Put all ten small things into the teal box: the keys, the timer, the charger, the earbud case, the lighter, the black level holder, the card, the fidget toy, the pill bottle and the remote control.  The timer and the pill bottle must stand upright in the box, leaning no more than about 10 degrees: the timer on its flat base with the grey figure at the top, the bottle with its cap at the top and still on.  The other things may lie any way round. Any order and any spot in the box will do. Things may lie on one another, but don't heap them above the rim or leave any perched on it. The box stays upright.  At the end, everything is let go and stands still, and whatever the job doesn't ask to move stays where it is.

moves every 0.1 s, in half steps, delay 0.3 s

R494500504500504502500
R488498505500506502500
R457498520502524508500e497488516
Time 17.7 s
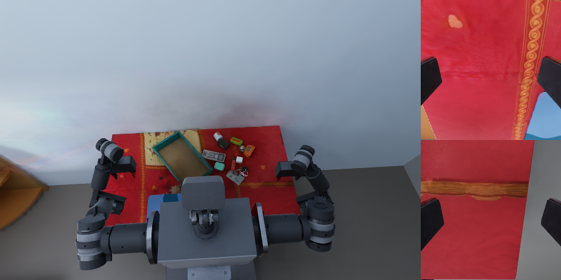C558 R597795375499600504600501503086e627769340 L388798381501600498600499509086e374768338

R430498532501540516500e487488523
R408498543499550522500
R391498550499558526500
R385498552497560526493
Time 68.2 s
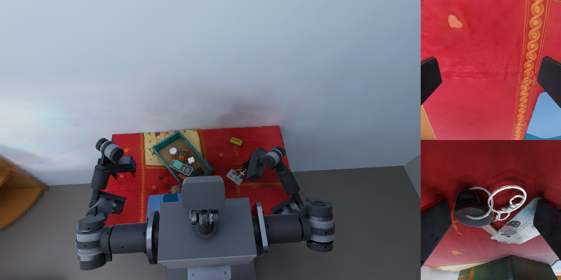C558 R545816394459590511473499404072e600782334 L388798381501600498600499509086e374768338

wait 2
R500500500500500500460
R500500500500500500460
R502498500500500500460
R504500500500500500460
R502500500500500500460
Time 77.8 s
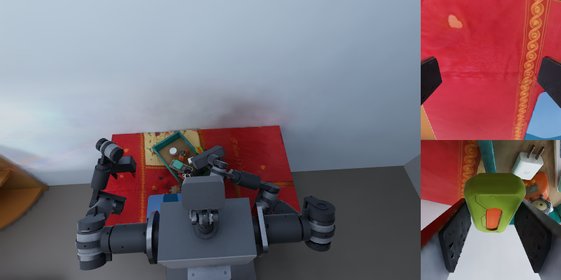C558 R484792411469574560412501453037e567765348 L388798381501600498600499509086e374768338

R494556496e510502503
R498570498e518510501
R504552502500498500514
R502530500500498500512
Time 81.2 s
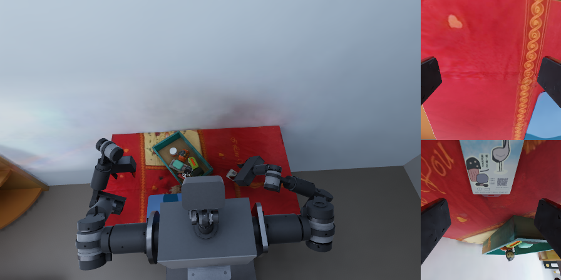C558 R532805388453582532443500418073e625769339 L388798381501600498600499509086e374768338

R498530498
R500518500
R500508500
hold
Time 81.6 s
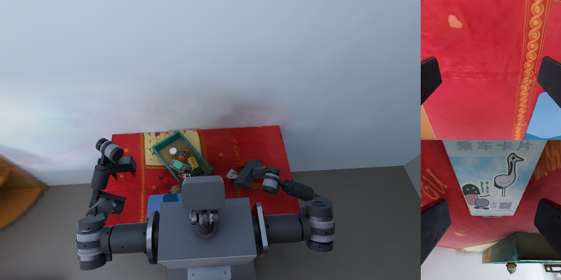C558 R532813389453582532443500418073e625773334 L388798381501600498600499509086e374768338

Re498506492
Re498506492
hold
hold
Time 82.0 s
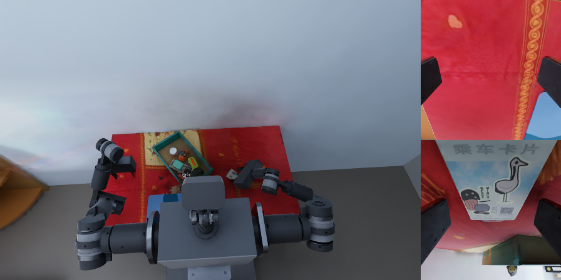C558 R532814389453582532443500418073e625773334 L388798381501600498600499509086e374768338

hold
R500502500
R500504500
hold
R500504500
R500504500e495510486
R500504500e493512486
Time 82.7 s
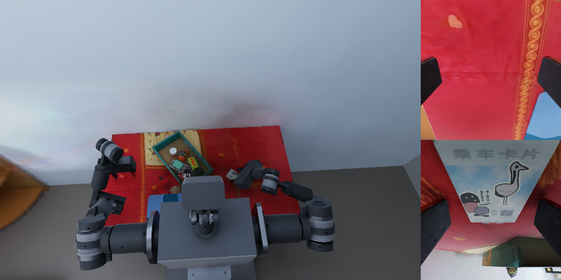C558 R532815389453582532443500418073e624774333 L388798381501600498600499509086e374768338

R500504498
R500504500
R500500500
R500500500
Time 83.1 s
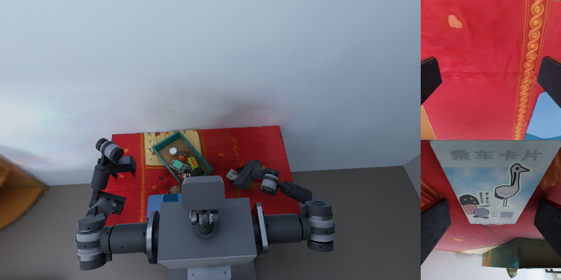C558 R532816389453582532443500418073e623775331 L388798381501600498600499509086e374768338

hold
hold
R500500500500500500460
R500500500500500500460
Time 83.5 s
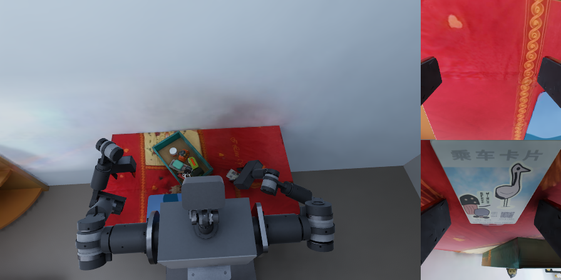C558 R532816389453582533443500418073e623775331 L388798381501600498600499509086e374768338

R500500500500500500460
R500500500500500500460
R500500500500500500460
hold
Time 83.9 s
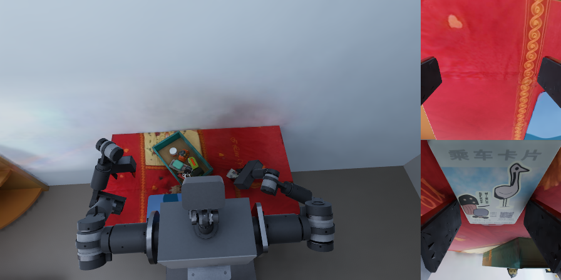C558 R532816389453582533443500418054e623775331 L388798381501600498600499509086e374768338

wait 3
R498482500
R496464502
R470430504
R446404507502500502490
R409402513504500504490e392490568
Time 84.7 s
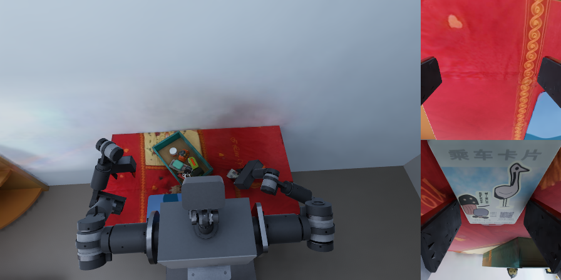C558 R532814389454582532443500418054e621775333 L388798381501600498600499509086e374768338

R387412516e368486565
R373446513502500504490
R373480513504502504490
R373496513504502504490
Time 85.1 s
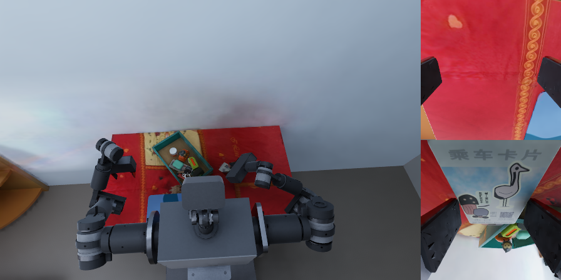C558 R522798390453582533442500418054e610773344 L388798381501600498600499509086e374768338

R373494515504500504490
R373496513504500504490
R373496513504500504490
R381508514504500504490
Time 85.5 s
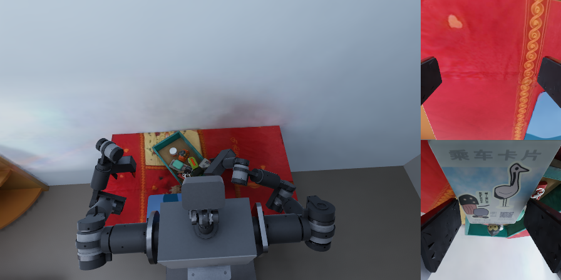C558 R492792394451580535441500419054e584767351 L388798381501600498600499509086e374768338

R389520512502502504490
R421540508e454472498
R448552503e480482503
R480544505502500500514
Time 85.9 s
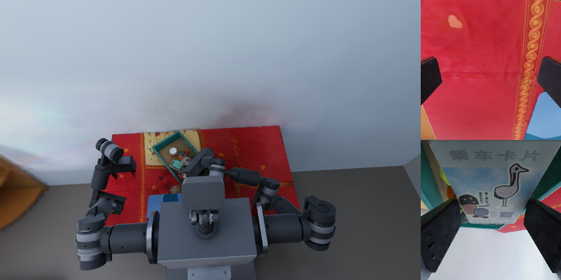C558 R466793397449577538440500420054e567761352 L388798381501600498600499509086e374768338

R494524500502500502512
R498510498500500500508
Re504494506
Re506494508
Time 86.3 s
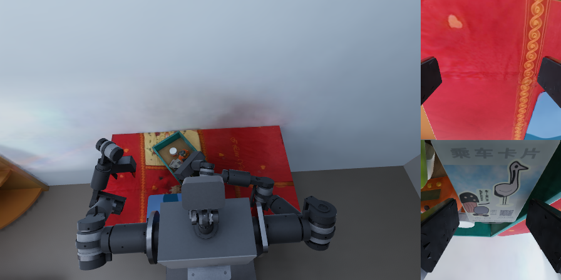C558 R457801398449577538440499420058e560757351 L388798381501600498600499509086e374768338

hold
hold
hold
R500480500
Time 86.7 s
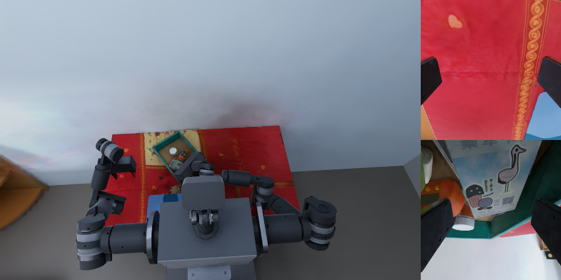C558 R457803398449577538440500420068e561757352 L388798381501600498600499509086e374768338

R500460502
R510448503
R518444501
R554466507498500492500
R584490510495502486500e547492526
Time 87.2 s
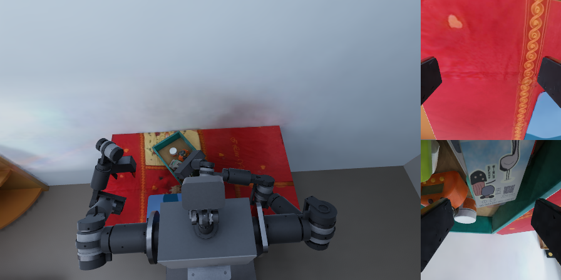C558 R457797398449577538440500420068e561755353 L388798381501600498600499509086e374768338

R609502514493504484500
R623502515493502484500
R629502517493502482500
R629500517493502482500
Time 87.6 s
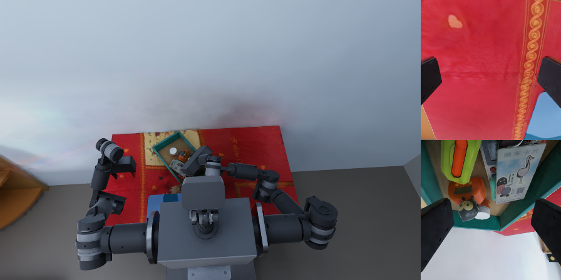C558 R470792399454581537439502421068e568753358 L388798381501600498600499509086e374768338

R629500515493502482500e554516501
R629502515493504482500e548522495
R612504512495504484500
R596500511495502486500
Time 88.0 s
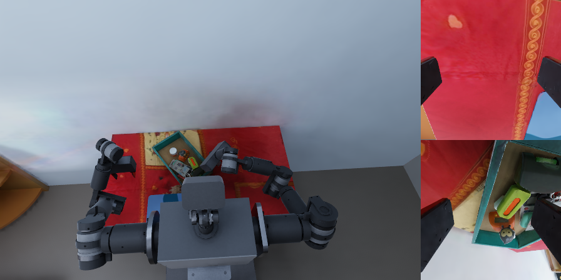C558 R497792403466588533439506421068e582753362 L388798381501600498600499509086e374768338

R560500505496500492500
R530500504e501516490
R510500503e489518489
hold
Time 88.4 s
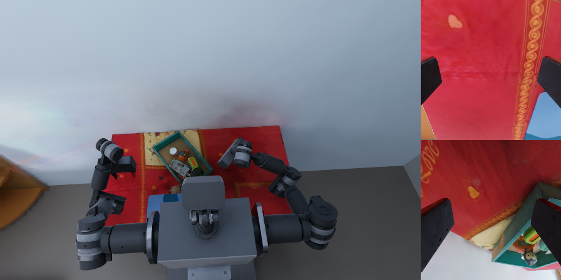C558 R518792405476592530439509422068e590755362 L388798381501600498600499509086e374768338

hold
hold
hold
hold
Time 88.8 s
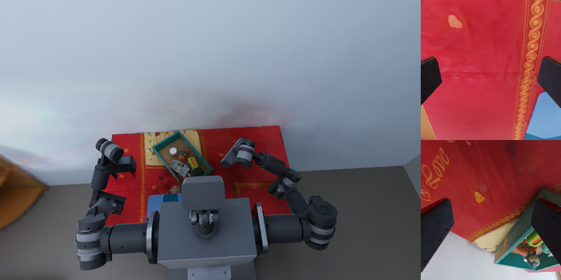C558 R522792405477593529439510422068e591758360 L388798381501600498600499509086e374768338

hold
hold
hold
hold
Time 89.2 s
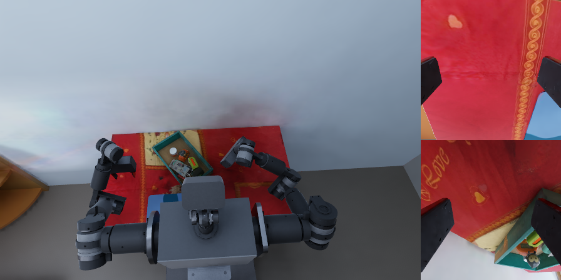C558 R522792405477593529439510422068e591758360 L388798381501600498600499509086e374768338

hold
hold
hold
hold
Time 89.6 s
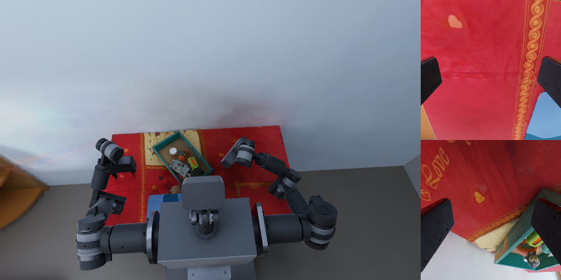C558 R522792405477593529439510422068e591758360 L388798381501600498600499509086e374768338

hold
hold
hold
hold
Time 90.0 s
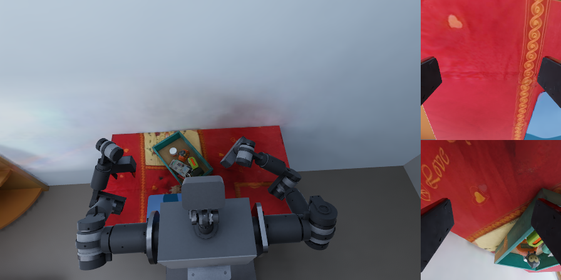C558 R522792405477593529439510422068e591758360 L388798381501600498600499509086e374768338

done
